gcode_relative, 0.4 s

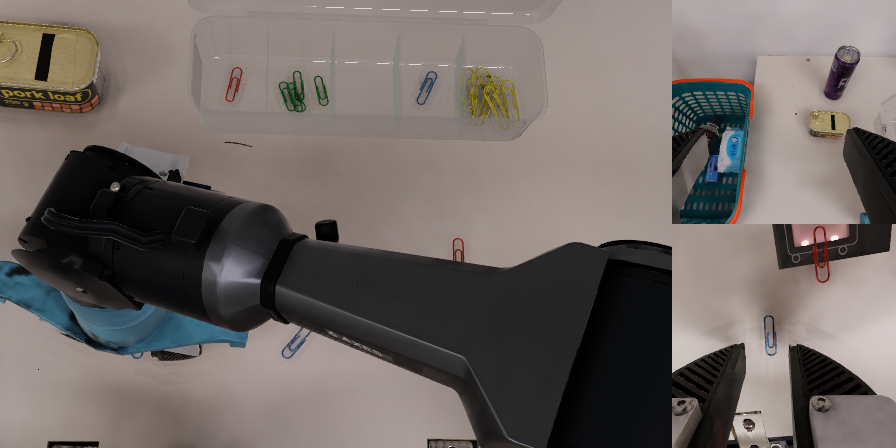R 156 87 31, 1 7 -100, -17 -98 -7, 28. L 213 290 338, 80 0 -60, 1 -100 2, 94. Camera 7 -11 699, 34 -7 -94, -1 -100 7

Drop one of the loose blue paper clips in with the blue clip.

T1 G91 G1 X1.1 Y0.6 Z-12.8 A0.0 B0.0 C0.0 S28.2
